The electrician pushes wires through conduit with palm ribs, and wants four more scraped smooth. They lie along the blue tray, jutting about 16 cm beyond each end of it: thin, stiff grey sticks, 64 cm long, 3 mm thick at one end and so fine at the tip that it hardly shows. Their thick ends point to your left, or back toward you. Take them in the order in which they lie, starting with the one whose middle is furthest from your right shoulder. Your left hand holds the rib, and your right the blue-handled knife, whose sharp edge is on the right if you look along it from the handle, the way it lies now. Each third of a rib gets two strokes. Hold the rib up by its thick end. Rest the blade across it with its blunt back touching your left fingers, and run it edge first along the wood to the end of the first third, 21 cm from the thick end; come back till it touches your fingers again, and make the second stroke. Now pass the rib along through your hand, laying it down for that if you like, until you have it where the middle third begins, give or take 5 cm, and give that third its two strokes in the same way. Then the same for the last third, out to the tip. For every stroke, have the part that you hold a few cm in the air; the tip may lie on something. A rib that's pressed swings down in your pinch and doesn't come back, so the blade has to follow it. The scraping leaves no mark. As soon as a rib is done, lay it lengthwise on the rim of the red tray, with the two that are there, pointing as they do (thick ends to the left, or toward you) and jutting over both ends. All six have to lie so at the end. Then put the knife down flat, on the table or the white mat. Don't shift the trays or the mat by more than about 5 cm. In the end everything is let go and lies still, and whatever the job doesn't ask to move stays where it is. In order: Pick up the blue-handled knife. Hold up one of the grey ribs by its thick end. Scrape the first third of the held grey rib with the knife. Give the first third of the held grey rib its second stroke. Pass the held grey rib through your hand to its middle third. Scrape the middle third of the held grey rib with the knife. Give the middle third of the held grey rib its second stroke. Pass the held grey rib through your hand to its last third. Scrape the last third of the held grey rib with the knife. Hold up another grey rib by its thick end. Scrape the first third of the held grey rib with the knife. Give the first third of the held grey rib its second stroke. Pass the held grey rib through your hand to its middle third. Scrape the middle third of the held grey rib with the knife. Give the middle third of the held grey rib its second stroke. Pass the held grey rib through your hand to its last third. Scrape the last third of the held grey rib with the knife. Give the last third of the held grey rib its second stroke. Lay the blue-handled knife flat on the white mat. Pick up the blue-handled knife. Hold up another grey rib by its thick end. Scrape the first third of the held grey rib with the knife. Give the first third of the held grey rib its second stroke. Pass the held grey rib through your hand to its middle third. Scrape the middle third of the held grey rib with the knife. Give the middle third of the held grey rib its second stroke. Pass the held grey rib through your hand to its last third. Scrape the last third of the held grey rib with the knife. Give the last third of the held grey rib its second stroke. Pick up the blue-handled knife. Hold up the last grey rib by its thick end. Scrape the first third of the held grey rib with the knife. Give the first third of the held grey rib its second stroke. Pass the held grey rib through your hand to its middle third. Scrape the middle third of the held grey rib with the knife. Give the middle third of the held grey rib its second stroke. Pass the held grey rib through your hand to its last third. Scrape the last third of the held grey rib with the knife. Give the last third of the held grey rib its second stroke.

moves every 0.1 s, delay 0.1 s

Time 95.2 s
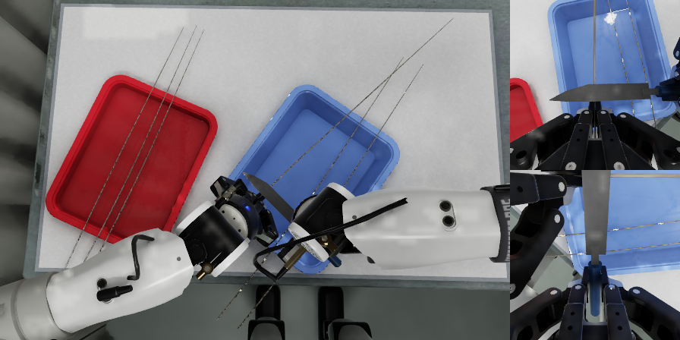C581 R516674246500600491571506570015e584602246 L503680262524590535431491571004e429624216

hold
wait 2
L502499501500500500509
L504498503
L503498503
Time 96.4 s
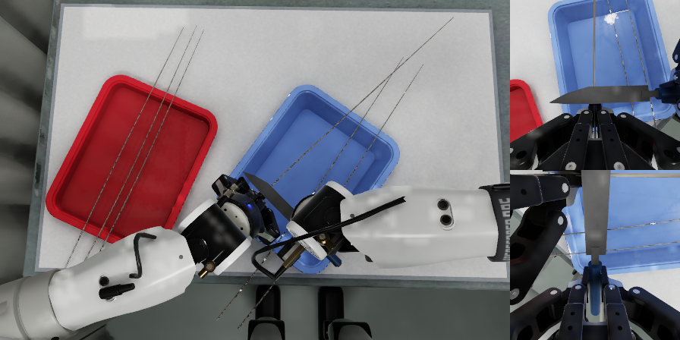C581 R516674246501600491571506570015e583602246 L504680262524590535431491571005e430624217

hold
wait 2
R505499504
R510497509
R519496518
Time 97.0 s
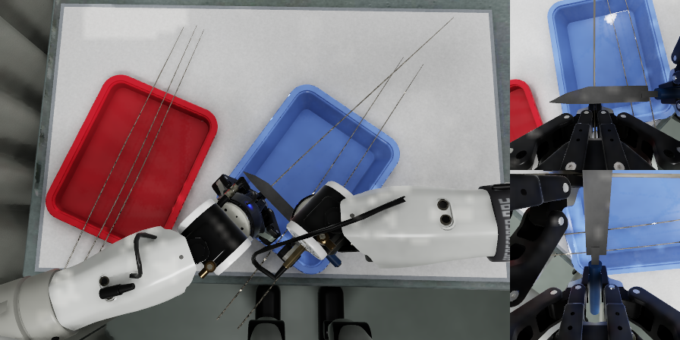C581 R517674247501600491571506571015e585601246 L504680263525590535431491572005e430624217

R525495525
R528495529
R528496529
R523497523
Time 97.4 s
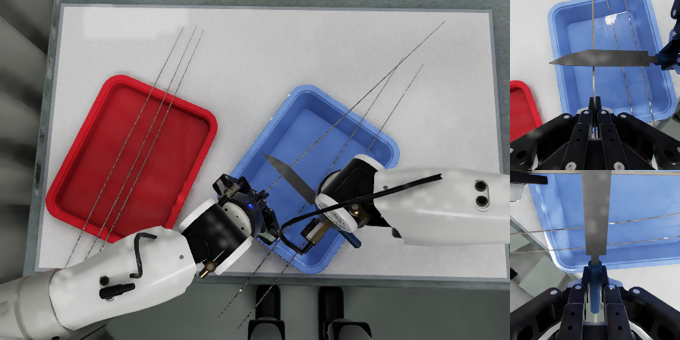C581 R527673256501600490570506571015e592598246 L504680263525590535431491572005e430624217

R523498523
R526499525500501500490
R525500524
R525500524500501500490
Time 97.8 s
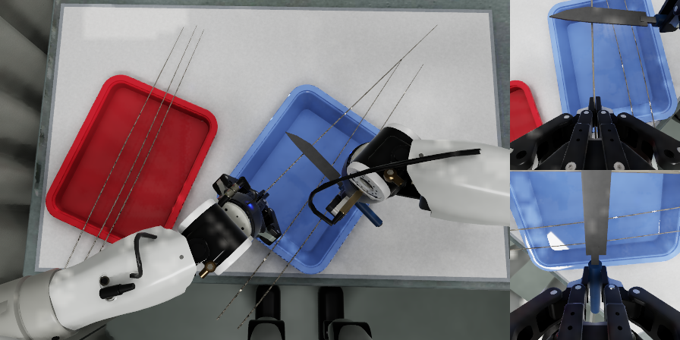C581 R536673264500599490571507570015e598597246 L504680263525590535431491572005e430624217

R527500526
R525500525500501500490e513503496
R525501524e511504496
R526503524499502502490
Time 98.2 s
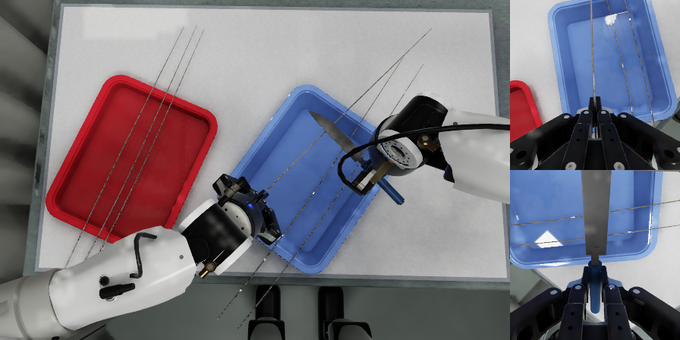C581 R545673273500599489570508571015e602597245 L504680263525590535431491572005e430624217

R518501517
R513500513
R512500513
R503495503
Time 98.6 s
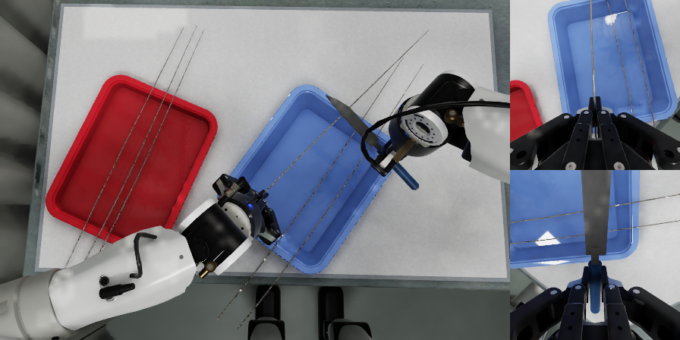C581 R552674279499599488570509570015e604597244 L504680263524590535431491572005e430624217

R492489491500500500490
R481490482
R477494479
R478497480
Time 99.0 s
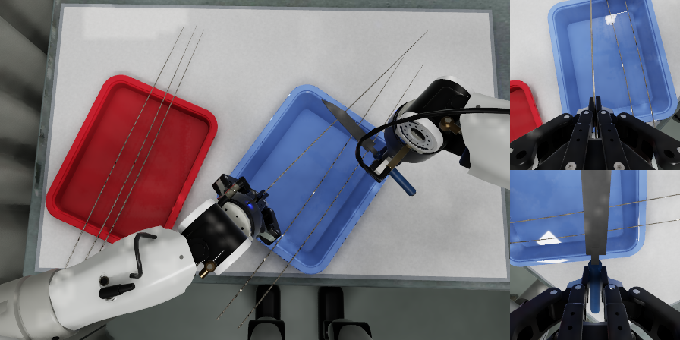C581 R546672273499599488571509570015e603597245 L504680262524590535431491572005e430624217

R477500480
R475502478
R476503478
R476504478
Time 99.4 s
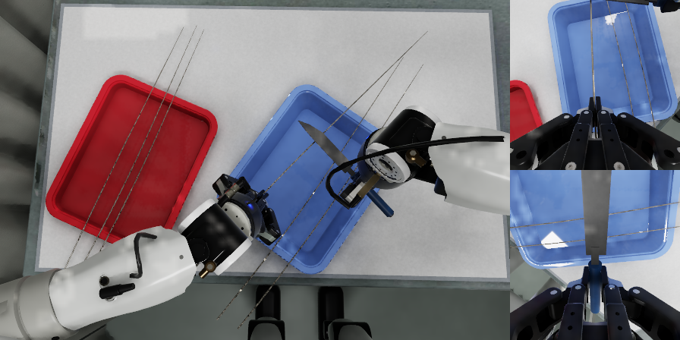C581 R536672264499599488571509570015e599598245 L504680262524590535431491572005e430624217

R475505477
R477504478
R479504480
R480504482
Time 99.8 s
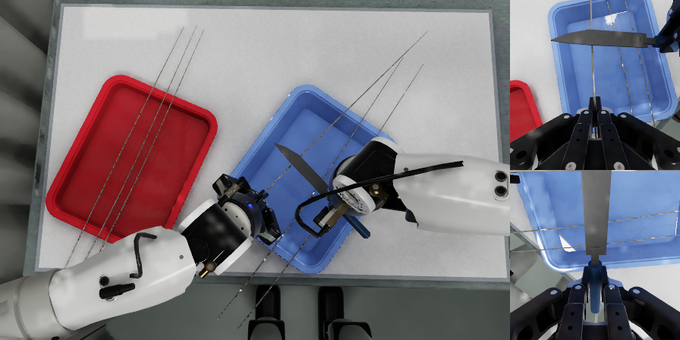C581 R528674257499599488571509570015e594601246 L504680262524590535431491572005e430624217

R483504484
R487503488
R491502492
R493501494e496508498
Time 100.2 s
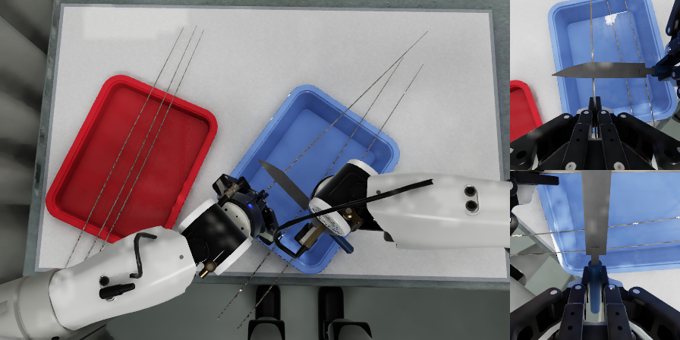C581 R522675251499599488571509570015e589603245 L504680262524590535431491572005e430624217

R493501494e497508498
R493501493
R494500495
R495500496
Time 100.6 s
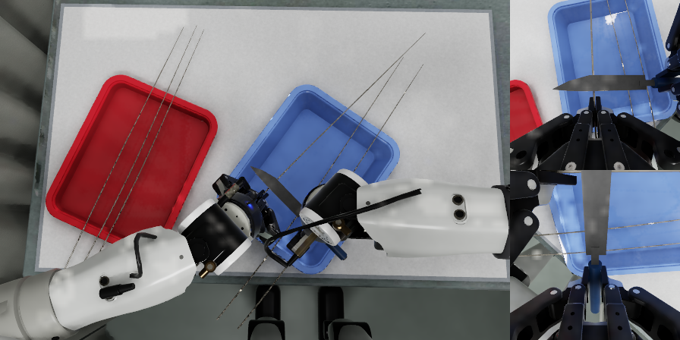C581 R519676248499599488570509570015e587606245 L504680262524590535431491572005e430624217

R495500496
R495500497
R496500498
hold
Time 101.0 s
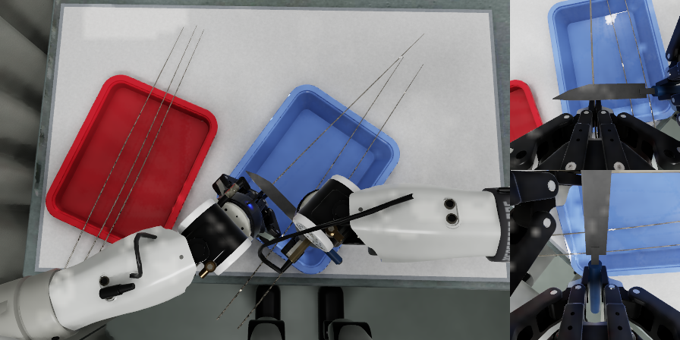C581 R517676246499599488571509570015e586606245 L504680262524590535431491571005e430624217

hold
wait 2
R505500505497500503490
R510501510494500506490
R519503518494501506490
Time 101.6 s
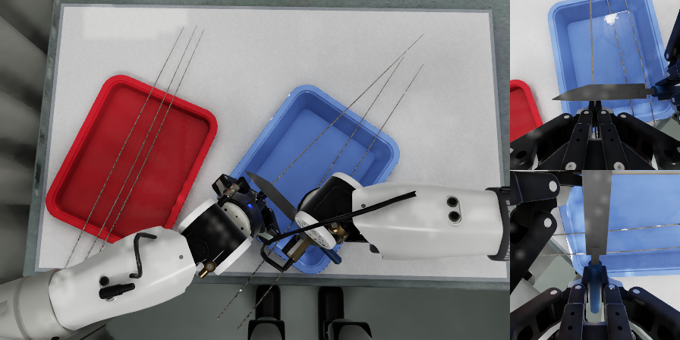C581 R518676248495599484569515571015e589607244 L504680262524590535431491571005e430624217

R525505524495501505490
R528507527496501504490
R528508527496501503490
R521506520497501502490
